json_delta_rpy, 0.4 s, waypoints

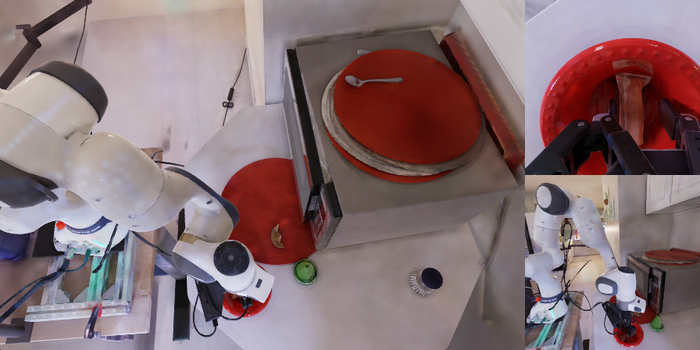R 400 -208 30, -2 0 -100, -29 96 0, 44. Camera 459 -368 1028, 3 46 -89, 100 -8 -1

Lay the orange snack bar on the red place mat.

{"arm": {"position": {"x": 10.1, "y": -1.9, "z": -11.7}, "rotation": {"roll": 0.2, "pitch": -1.0, "yaw": 0.3}}}
